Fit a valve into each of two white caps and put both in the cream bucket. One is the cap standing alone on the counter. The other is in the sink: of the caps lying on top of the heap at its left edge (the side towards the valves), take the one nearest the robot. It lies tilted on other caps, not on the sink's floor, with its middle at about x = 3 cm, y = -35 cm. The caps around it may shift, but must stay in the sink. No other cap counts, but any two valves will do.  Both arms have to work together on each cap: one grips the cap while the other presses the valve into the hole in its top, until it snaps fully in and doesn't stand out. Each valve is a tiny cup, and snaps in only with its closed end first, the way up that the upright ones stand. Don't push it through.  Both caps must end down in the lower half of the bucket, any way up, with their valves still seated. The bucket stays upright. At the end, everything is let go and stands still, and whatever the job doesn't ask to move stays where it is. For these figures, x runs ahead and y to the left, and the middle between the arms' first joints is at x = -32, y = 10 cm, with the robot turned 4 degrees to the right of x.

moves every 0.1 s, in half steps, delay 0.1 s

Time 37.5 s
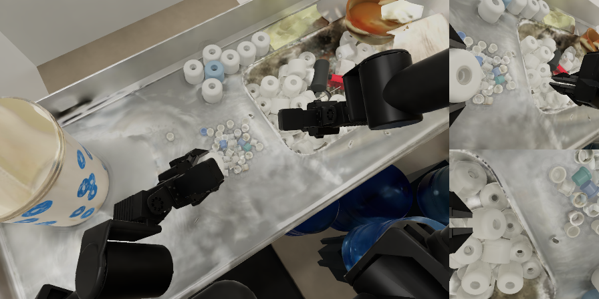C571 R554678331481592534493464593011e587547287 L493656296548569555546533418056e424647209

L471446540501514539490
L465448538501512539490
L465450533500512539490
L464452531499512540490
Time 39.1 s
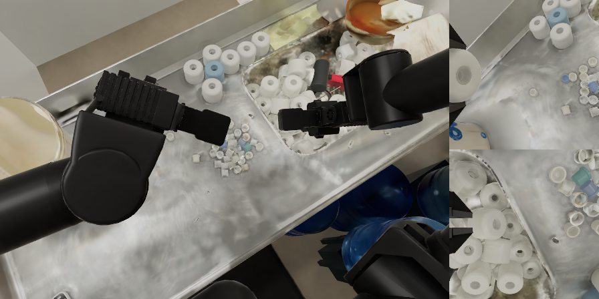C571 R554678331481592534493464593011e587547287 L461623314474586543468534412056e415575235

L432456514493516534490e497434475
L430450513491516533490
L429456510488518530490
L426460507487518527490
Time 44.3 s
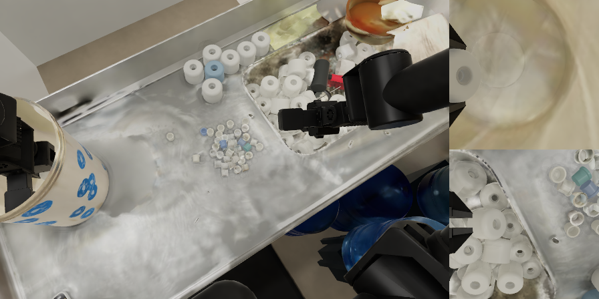C571 R554678331481592534493464593011e587547287 L395676297489599500403489479056e414590236

Le507494505
Le507494505
L492498499
hold
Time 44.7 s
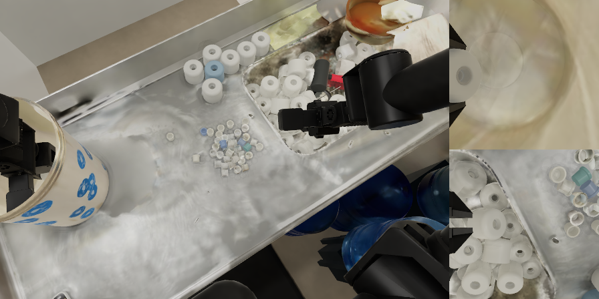C571 R554678331481592534493464593011e587547287 L394677297489599500403489479056e414590236

hold
hold
hold
hold
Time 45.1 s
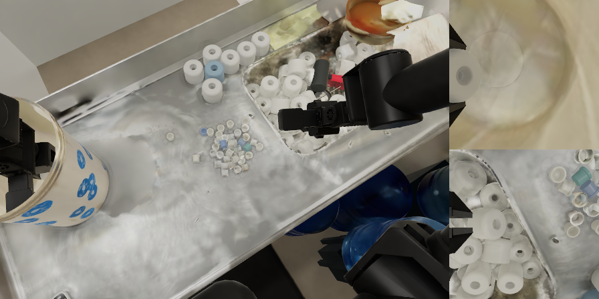C571 R554678331481592534493464593011e587547287 L394677297489599500403489479056e414590236

hold
L500498500500502500514
L500498500500502500511
L499452508504494500508
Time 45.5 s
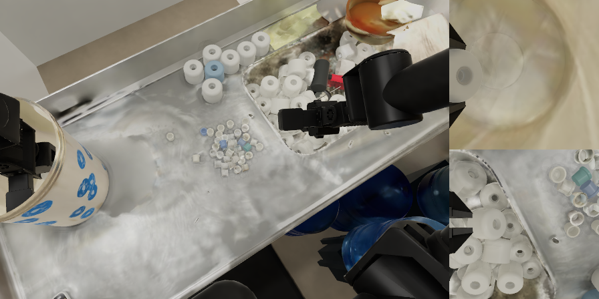C571 R554678331481592534493464593011e587547287 L395677297489599500403490479061e414589236

L499406513509488499500
L491380516512486503500
L487380512510488506500
L487380510508492512500
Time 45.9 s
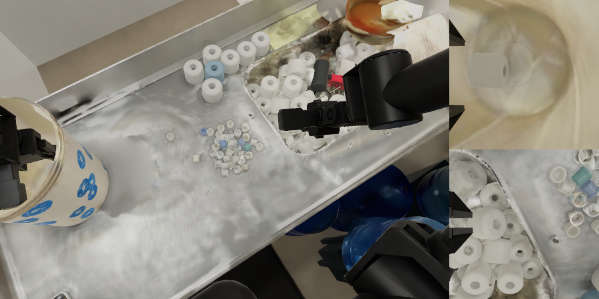C571 R554678331481592534493464593011e587547287 L395659299488599504405489471065e410581233

L485380509508492518500
L486380507507494525500
L488380504507496526500
L499382508508496529500
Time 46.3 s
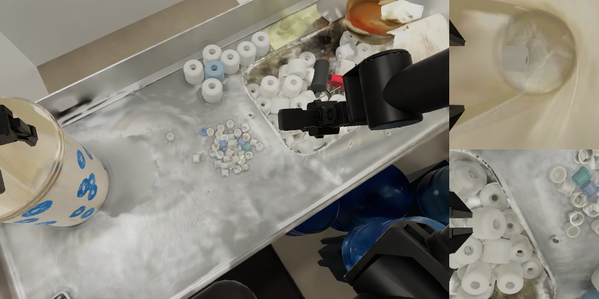C571 R554678331481592534493464593011e587547287 L393635301474596507409478465065e409569229

L509386510509496532500
L512432507505500519500
L506476502501502507500
hold
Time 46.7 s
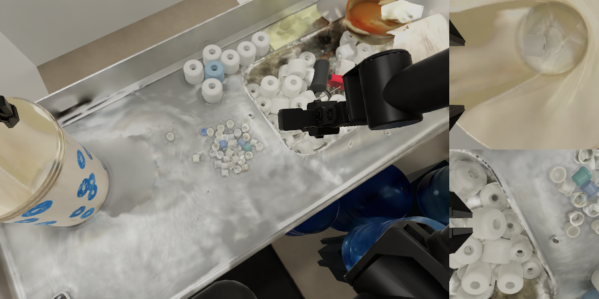C571 R554678331481592534493464593011e587547287 L395618303459591511414466462065e412558226

hold
hold
hold
L524464510511502511514
L548430519521506522514
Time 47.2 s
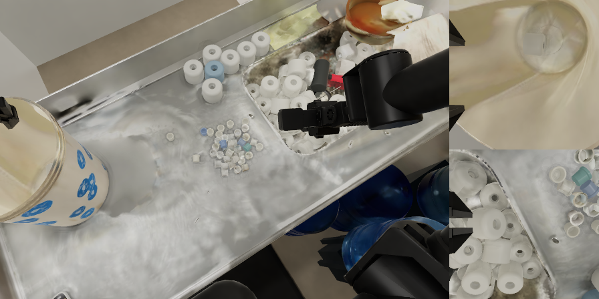C571 R554678331481592534493464593011e587547287 L394618302459590511414465462065e412558226

L560430527527506519510
L557452529527500513500
L549470524522498511500e497494492
L552482527524496505500e493506497
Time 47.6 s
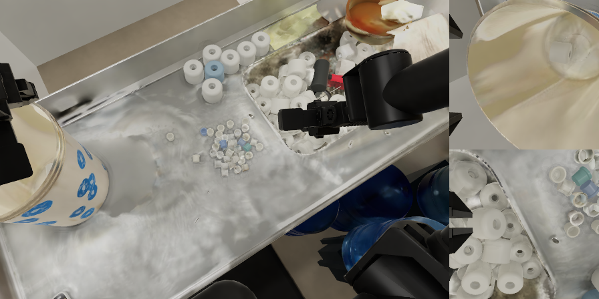C571 R554678331481592534493464593011e587547287 L406606308446580527419461456079e413549221

L562498534529494499500
L553502524522496498500
L554510522520494493500
L559514526526490489500
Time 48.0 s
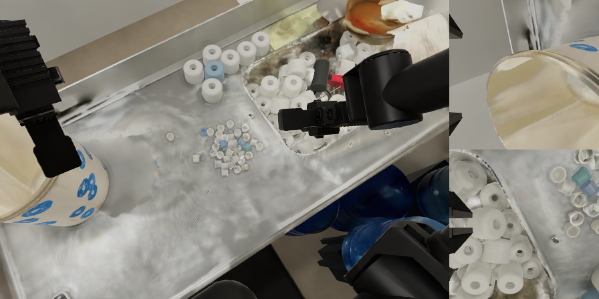C571 R554678331481592534493464593011e587547287 L417604315444574538422470445079e412550221

L549516518518494492500e491526511
L551522512517492490500e490532515
L560530516523486481500
L546528508514492486500
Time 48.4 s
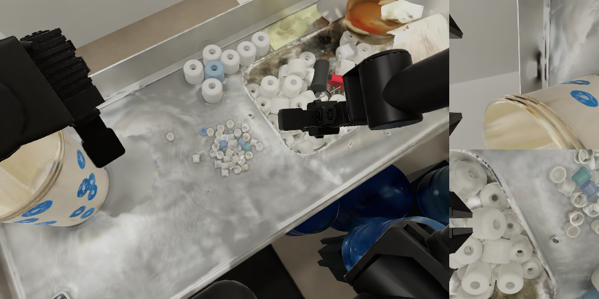C571 R554678331481592534493464593011e587547287 L427607319446571546426486435079e411555223

L549528502514492486500
L557530503521486480500
L548530500512492486500
L546532497510490485500
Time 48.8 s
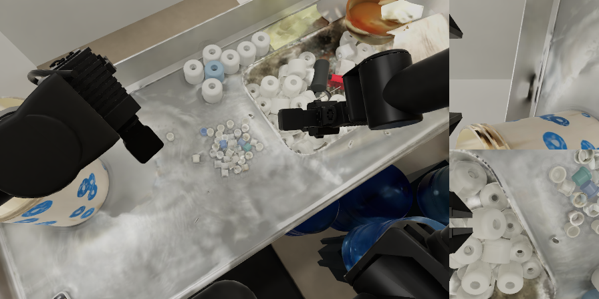C571 R554678331481592534493464593011e587547287 L437613320450570551431503428079e412560227

L556532499515484478500
L549532496509492482500
L547532491507492481500e505538519
L554534489512484475500
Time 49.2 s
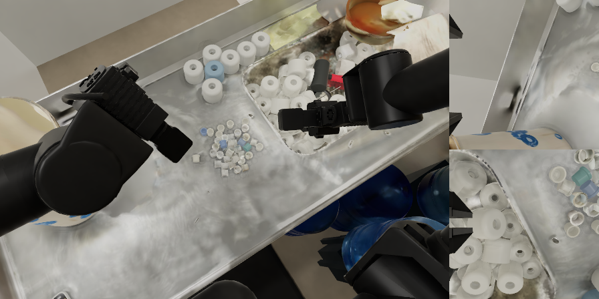C571 R554678331481592534493464593011e587547287 L446618319454572553439518423079e413565231

L549534492507490481500
L548534489506492481500
L555536488509486473500
L546532488504490480500
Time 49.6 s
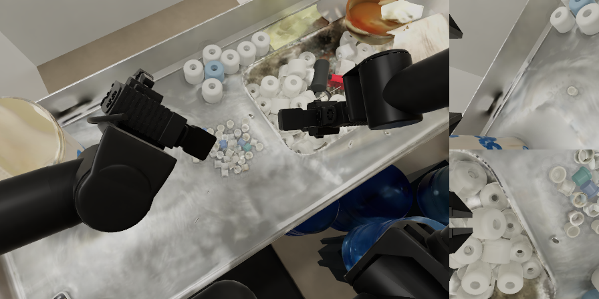C571 R554678331481592534493464593011e587547287 L455624318461575554452533419079e415572234

L545534486502492479500
L552536484506486470500
L542530487502492479500
L544530487501494477500
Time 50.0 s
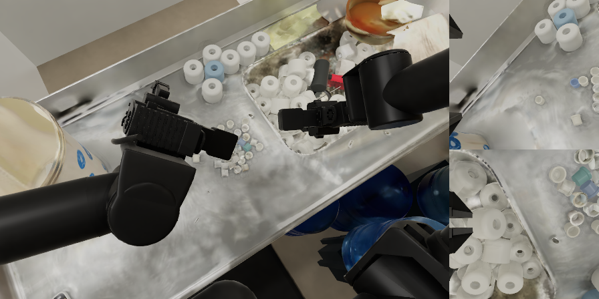C571 R554678331481592534493464593011e587547287 L463630315468578553465542416079e418579238

L550534483503488467500
L559546476500490461500
L558546478499492461500
L554542479497494460500
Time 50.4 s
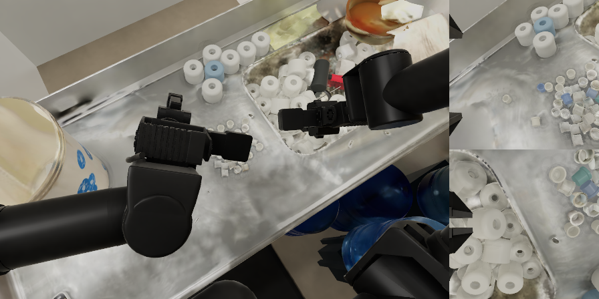C571 R554678331481592534493464593011e587547287 L474637311484584552482550415079e419590239

L550540477495494459500
L545542475495494459500
L542542476495494459500
L539542473491492458500
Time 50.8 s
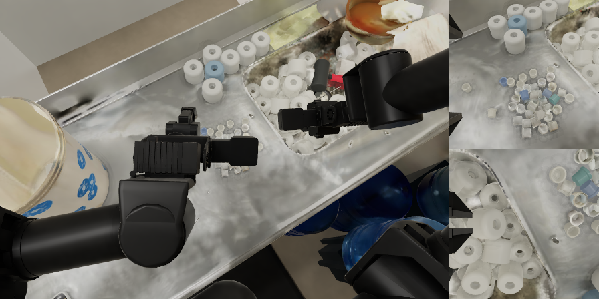C571 R554678331481592534493464593011e587547287 L485645307506586551500551414079e420607237

L537540472491492458500
L536538469490490459500
L536540465490490459500
L532538463490488459500e524600441
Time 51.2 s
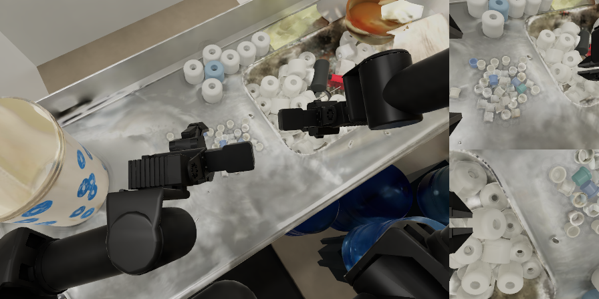C571 R554678331481592534493464593011e587547287 L492651303525584548516545412079e421623231

L529540460488488461500
L526538457490488461500
L521538453490490459500
L515540448492490460500
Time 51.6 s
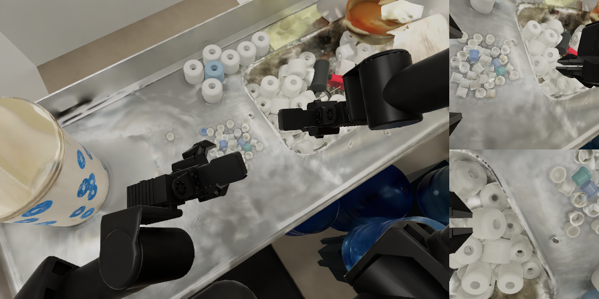C571 R554678331481592534493464593011e587547287 L499658294546576546536531412079e427643216

L507542445492490460500
L501542438495494459500
L496544436498494458500
L489544437496494462500
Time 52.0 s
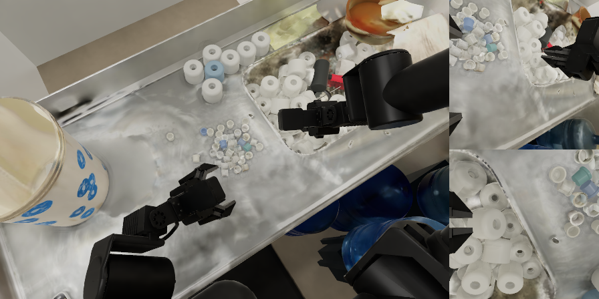C571 R554678331481592534493464593011e587547287 L502663285563563546545520413079e431657195

L488538445495496470500
L487530458496496477500
L490520477499496487500
L491520479497498490500
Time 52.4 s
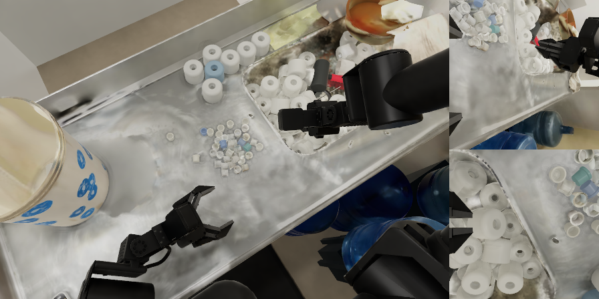C571 R554678331481592534493464593011e587547287 L501669274575546547550507414079e436661171

L492516477498500488500
L489518478500500489500
L490516483499498491500
L491514485499498493500
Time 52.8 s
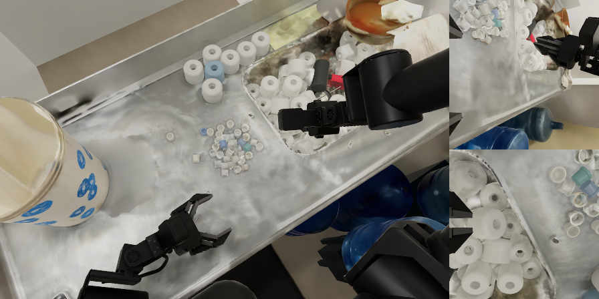C571 R554678331481592534493464593011e587547287 L500670270579540547550504413079e437661163

L493512486499500493500
L493512486499500493500
L493512486500500494500
L495510491
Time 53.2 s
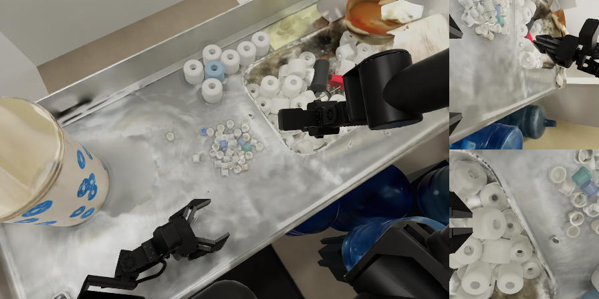C571 R554678331481592534493464593011e587547287 L500672268581536547550501413079e437660159

L495510496
L496504499
L496504499
L496502499
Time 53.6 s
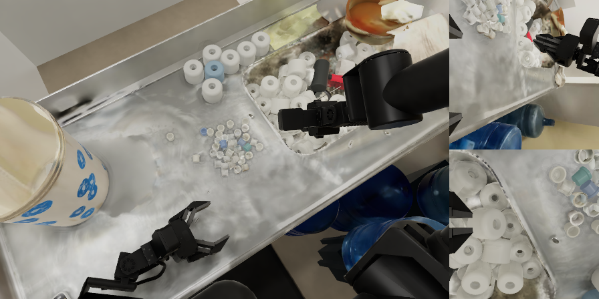C571 R554678331481592534493464593011e587547287 L499673267581534547550500413079e438660158

L496502499
hold
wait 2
R499510504500500500540
R497518507500500500540
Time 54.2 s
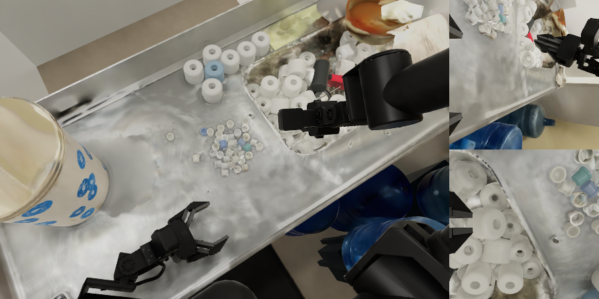C571 R554678331481592534493464593017e587547288 L499673267581534547550500413079e437660158

R494522509500500500540
R494522509500498500526
R494522509500500500515
R496522509500500500506
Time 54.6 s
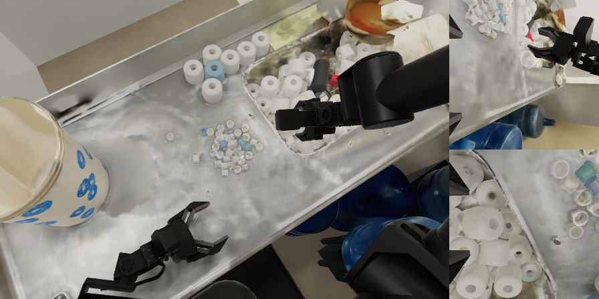C571 R553681333481592534493464593062e587551290 L499673267581534547550500413079e437660158

R494522509
R494522509
R495522507
R497524507
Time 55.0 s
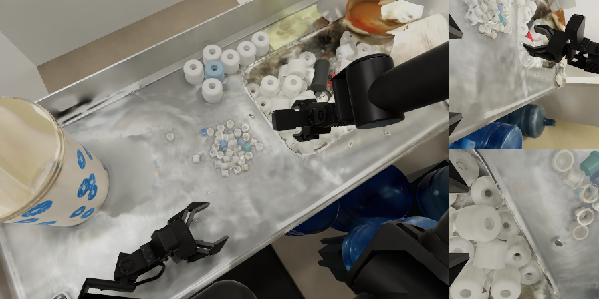C571 R552686335481592534493464593067e586555293 L499673267581534547550500413079e437660158

R496524509
R496522509
R494522509
R495522507
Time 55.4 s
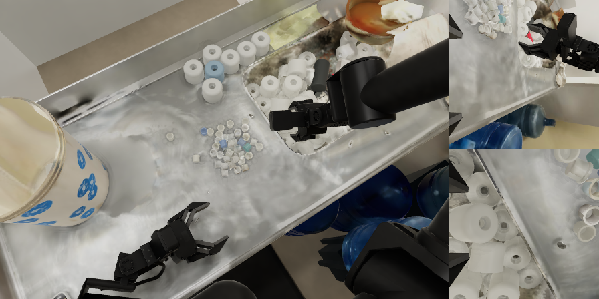C571 R551690337481592534493464593067e586559296 L499673267581534547550500413079e437660158

R497514503
R499512504
R497514507
R498514506
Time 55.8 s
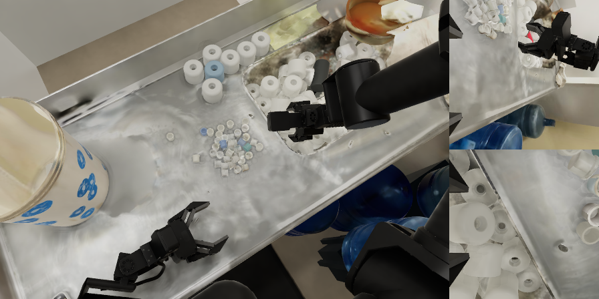C571 R550694337481592534493464593067e585562297 L499673267581534547550500413079e437660158

R496514505
R496514505
R496512505
R499510504
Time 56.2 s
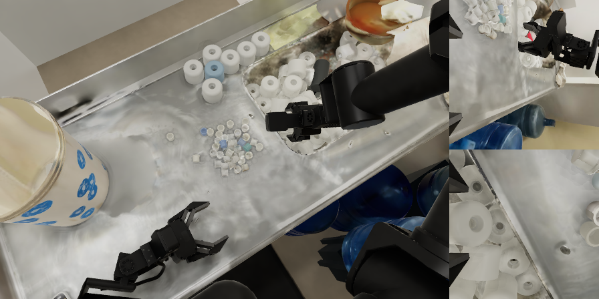C571 R550696338481592534493464593067e584565298 L499673267581534547550500413079e437660158

R499508504
R497508503
R496508505
R497508503
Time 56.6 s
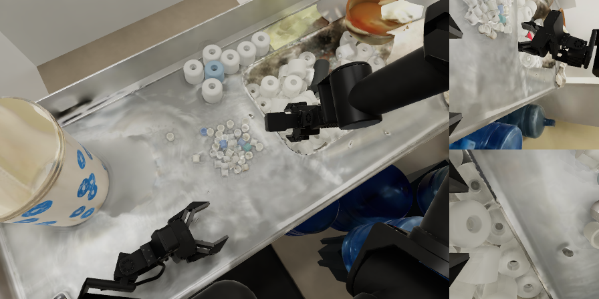C571 R550698339481592534493464593067e584567299 L499673267581534547550500413079e437660158

R497506503
R497506503
R497504503
R497504501
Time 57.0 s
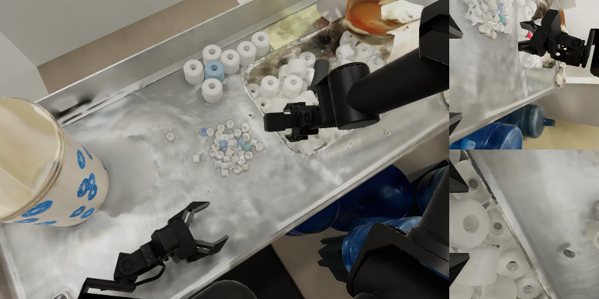C571 R549699340481592534492464593067e584568300 L499673267581534547550500413079e437660158

R497504503
R497504503
R497504503
R497504503
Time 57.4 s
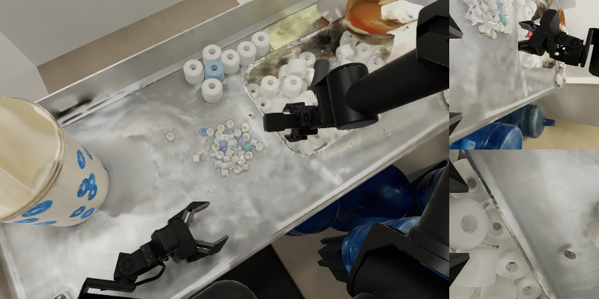C571 R549700340481592534492464593067e583569300 L499673267581534547550500413079e437660158

R497504503
R497504501
R497506501
R497506503
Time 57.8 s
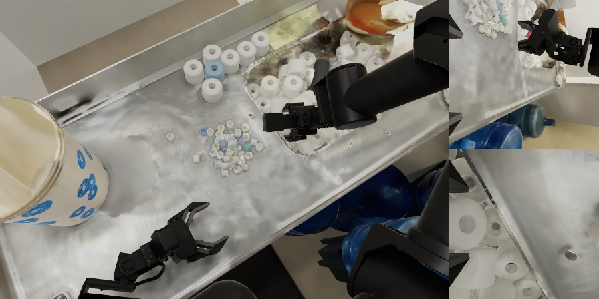C571 R549701340481592534492464593067e583570300 L499673267581534547550500413079e437660158

R497502503
R497500501
hold
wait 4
R500500500499500502472
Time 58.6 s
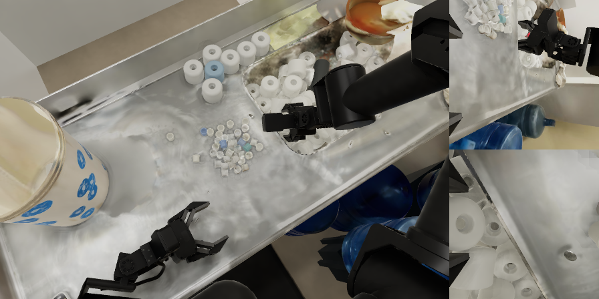C571 R549702340481592534492464593067e583570301 L499673267581534547550500413079e437660158

R500498500500500500472
R502498501500500500481
R502498501500500500484
R503490497500500500484
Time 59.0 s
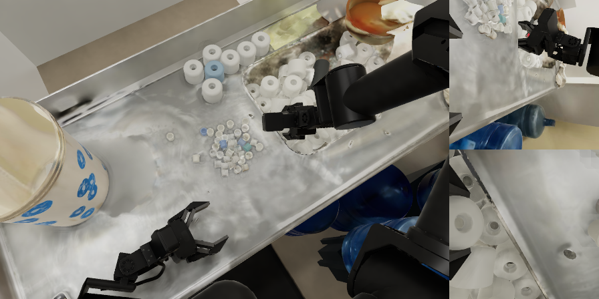C571 R548701341480592534493464593056e583570301 L499673267581534547550500413079e437660158

R502482494500500500484
R502478494
R504476495
R503476497
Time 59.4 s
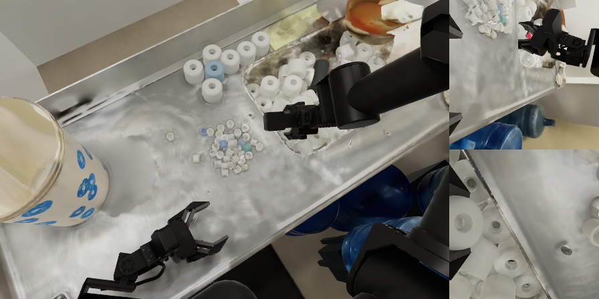C571 R549698340480592534493464593056e584567299 L499673267581534547550500413079e437660158

R503476497
R503476497
R504476495
R502476494
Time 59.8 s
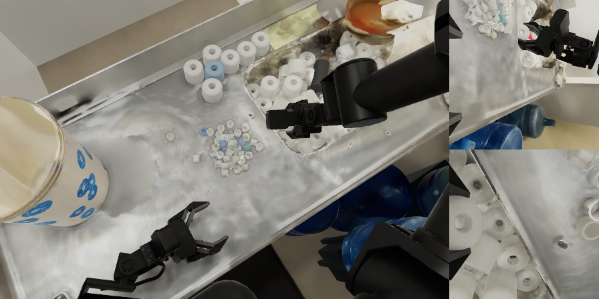C571 R550694339480592534493464593056e585563297 L499673267581534547550500413079e437660158

R502476494
R503486499
R502494501
hold
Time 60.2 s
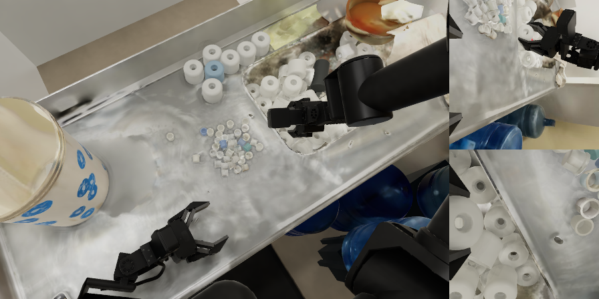C571 R550690338480592534493464593056e586560296 L499673267581534547550500413079e437660158

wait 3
R500494500497500501490e501494496
R497478497492498510490e510482487
R493452495488496519490e522468472
R496426494485494526490e532456459
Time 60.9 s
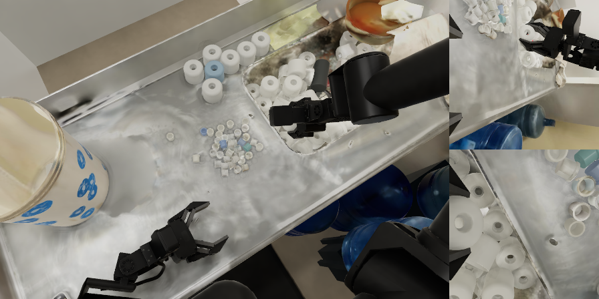C571 R549688336475592529493469595056e587558294 L499673267581534547550500413079e437660158

R496406488483492532490e539452447
R502396479483488532490e544456440
R506394468485484531490e545462436
R510402465491482529490e541470441
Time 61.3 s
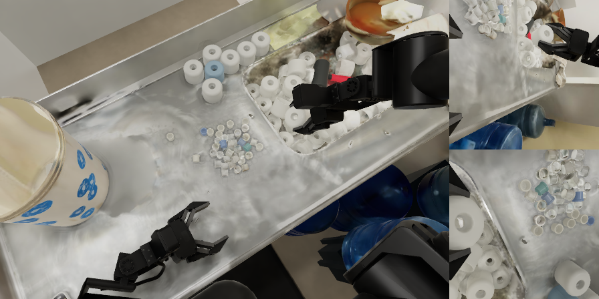C571 R548669330453587511490482598056e595549284 L499673267581534547550500413079e437660158

R513420468494486521490e535480451
R510450480497492512490e522488468
R504478495500498506490e510496487
R502496501
